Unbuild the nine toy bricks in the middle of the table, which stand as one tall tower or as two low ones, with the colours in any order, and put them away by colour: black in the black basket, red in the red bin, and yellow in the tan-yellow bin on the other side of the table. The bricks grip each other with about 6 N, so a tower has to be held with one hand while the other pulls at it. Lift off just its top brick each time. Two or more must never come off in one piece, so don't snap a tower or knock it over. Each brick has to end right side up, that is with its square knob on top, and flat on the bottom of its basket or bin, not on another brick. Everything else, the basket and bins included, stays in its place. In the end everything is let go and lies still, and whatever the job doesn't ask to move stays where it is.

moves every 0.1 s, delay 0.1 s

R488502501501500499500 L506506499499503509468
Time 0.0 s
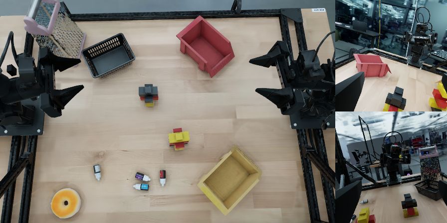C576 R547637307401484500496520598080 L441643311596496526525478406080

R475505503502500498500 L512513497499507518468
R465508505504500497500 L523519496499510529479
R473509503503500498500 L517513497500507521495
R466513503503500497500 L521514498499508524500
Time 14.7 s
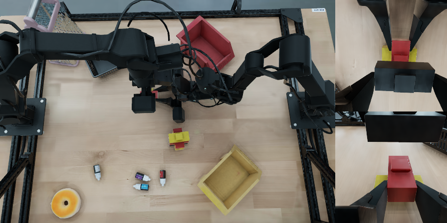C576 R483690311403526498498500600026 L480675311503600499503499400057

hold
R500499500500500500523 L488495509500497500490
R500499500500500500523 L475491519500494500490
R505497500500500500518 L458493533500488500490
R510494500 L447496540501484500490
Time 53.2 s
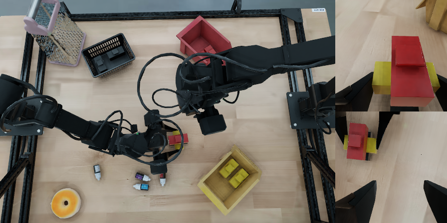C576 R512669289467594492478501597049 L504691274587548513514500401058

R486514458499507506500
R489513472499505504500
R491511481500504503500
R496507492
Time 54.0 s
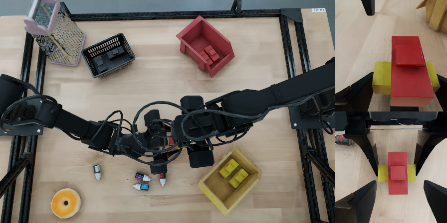C576 R507675275460592495486500599049 L504691274587548513514500401058

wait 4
R495511499500500501492
R491523497499499501492
R491525498499499500495
R492519500
R496510500501500499472
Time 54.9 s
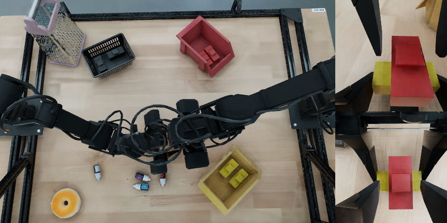C576 R504683274460591493485501599042 L504691274587548513514500401058

R498504500501500500472
R500501499500500500482
R500502500500500500489
R500502500500500500489
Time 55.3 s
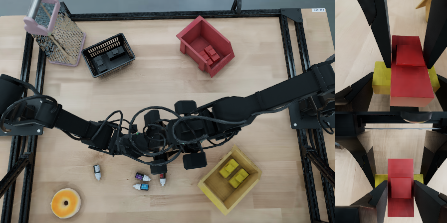C576 R503683274459591494485500599026 L504691274587548512514500401058

R500502500500500500489
R500499500
R500496500
R500491500
R500486500
R503480500
R504476501 L499502500
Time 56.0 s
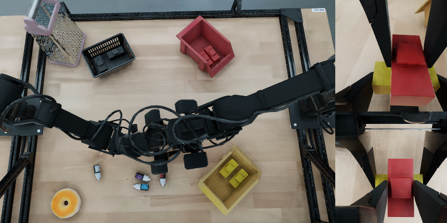C576 R504679274460591494485500599026 L504690274587548513514500401058

R503485500
R501496500
hold
hold
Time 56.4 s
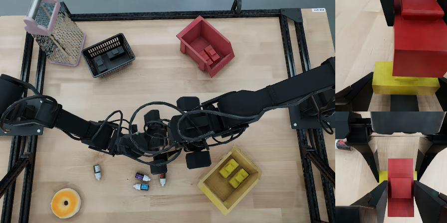C576 R505675274459591494485500599026 L504691274587548512514500401058

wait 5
R505495512500498499490 L500500500500500500523
R512491524500497498490 L499500500500500500523
R519490542501495498490 L495499499500500500517
R524491552501492498490 L490499499
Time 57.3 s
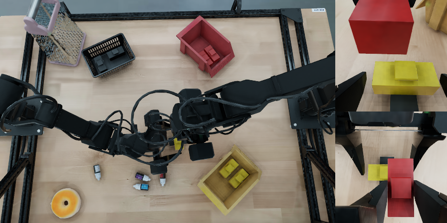C576 R508672283461592493482500598026 L504690274587548512514500401078

R524493561501490497490 L482500499
R523493563501490497490 L477499498
R520494565502489497490 L470498497
R518494566502489497490 L466498497
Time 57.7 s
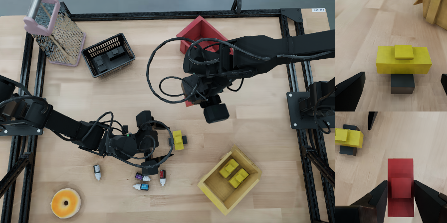C576 R517670309467594489468500595026 L495690273587548512514500401078

R515494567502489497490 L471498497
R513495567502489497490 L478498498
R509497566502489497490 L489499499
R507497565502490497490 L496500500
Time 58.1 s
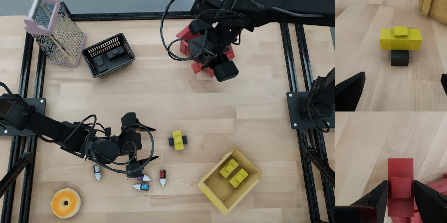C576 R522668336473595486454500589026 L486689271587548512514501401078

R503499555502492497490
R501500547502493498490
R499503533501495499490
R499504524501497499490
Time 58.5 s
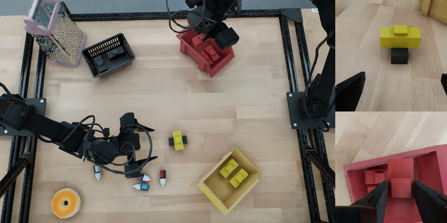C576 R522668355477596485446500584026 L486689271587548512514501401078

R499503511
R499501504
hold
hold
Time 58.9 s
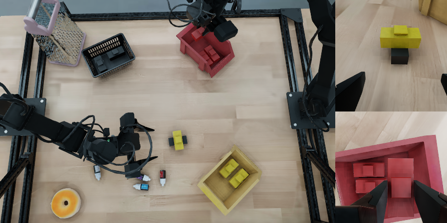C576 R521670357478597485445500583026 L486689271587548512514500401078

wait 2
R500512500
R499523500
R500534499
R500537499
R500533500
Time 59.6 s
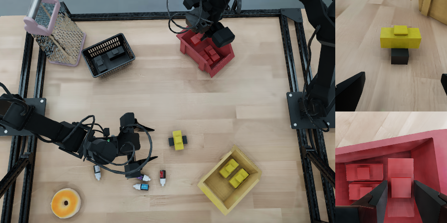C576 R521681357478596485445500583026 L486689271587548512514500401078

R499526500
R500517500
R500513500
R500507500
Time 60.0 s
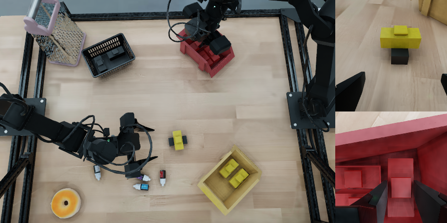C576 R521689357478596485444500583026 L486689271587548512514500401078

R501505500
R500502500500500500514
R500501500500500500506
hold
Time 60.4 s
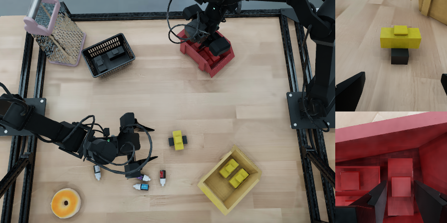C576 R521690357478596485444500583034 L486689271587548512514500401078

hold
hold
hold
R501486499 L501499502500504500500
R501471499 L503497503500509500500
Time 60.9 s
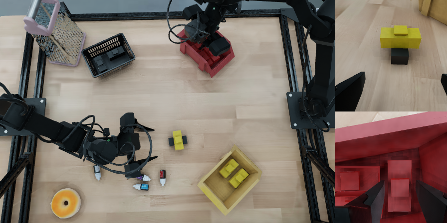C576 R521689357478596486444499583032 L486688272587548512514500401078

R502453498500497500500 L507497505500515499500
R503445496501495499500 L509496506501519499500
R508448480503485497517 L509495507501523499500
R513456465504477496517 L509495507501525499500
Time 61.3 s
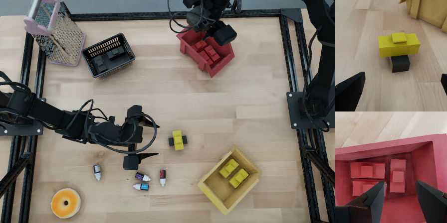C576 R523669354481597485438500578037 L489687274588547490489499401078

R513470452506469495511 L510495507501527499500
R511478448507468495500 L510494507501527499500
R507487445508467495500 L509495507501527499500
R504490443508467496500 L508495506501527499500
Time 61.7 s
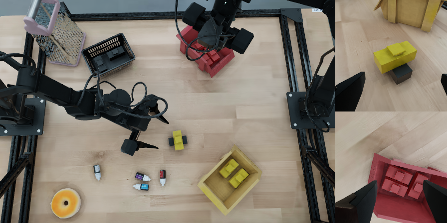C576 R527659334494599488410500544048 L493684278579546459454499411078

R498496442508467497500 L508496506501527499500
R493498441508468498500 L508496507500526499500
R486502439507472499500 L508496507500527500500
R482504438506475500500 L508495508501527499500
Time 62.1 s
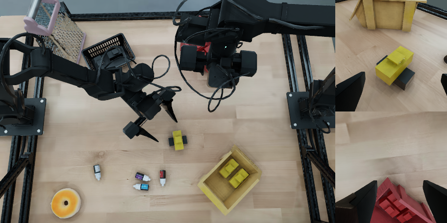C576 R525658310500600497400500500048 L496682280559544432425499434078

R475509439504485500500 L508495508500526499500
R470512440502492501500 L508495508500524499500
R466520446 L508495507500521500500
R463525450 L507496506500519500500
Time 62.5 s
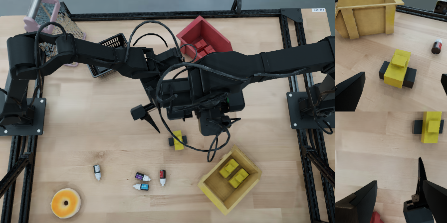C576 R514663286499600501401500485048 L499680284534543416407500463078

R468530464 L506498504500516500500
R475532475 L505499503500514501500
R486528487 L504500501500511500500
R493523494 L502501500500508500500
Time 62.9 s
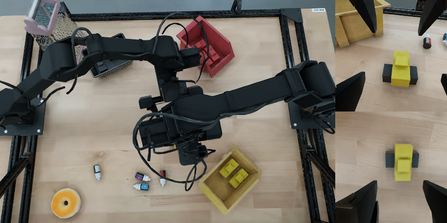C576 R505676274500600501401500485048 L501680285516542411402499482078

R497512499 L501501499500504500500
R499505500
hold
hold
